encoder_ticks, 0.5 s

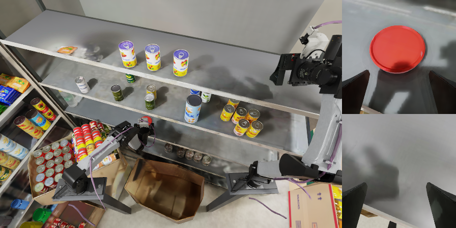R joints -16 75 117 -76 -15 -9, 272 -436 737, 84 3 -54, 3 -100 0, 87. L joints -37 190 99 71 -35 -11, 478 158 35, 96 0 -28, -1 -100 -1, 87. Camera -187 -7 1199, 55 -2 -83, -3 -100 0
1871,2900,3384,1180,1881,1941,87,1631,4213,3176,2854,1652,1923,87

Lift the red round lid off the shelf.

1871,2900,3384,1180,1881,1941,87,1662,4214,3238,2734,1689,1900,87
